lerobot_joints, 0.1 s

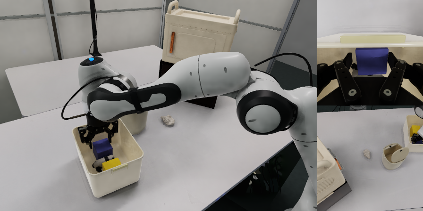R joints 32 41 7 -72 -7 112 43, 593 446 64, 1 -2 -100, -5 -100 2, 72. Camera -14 634 674, 67 -49 -56, -54 -84 9
{"j1.pos": 32.5, "j2.pos": 40.7, "j3.pos": 7.0, "j4.pos": -71.8, "j5.pos": -7.0, "j6.pos": 112.0, "j7.pos": 43.3, "grip.pos": 82}

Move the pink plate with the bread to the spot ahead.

{"j1.pos": 32.4, "j2.pos": 34.7, "j3.pos": 6.8, "j4.pos": -69.1, "j5.pos": -7.1, "j6.pos": 103.1, "j7.pos": 42.5, "grip.pos": 82}
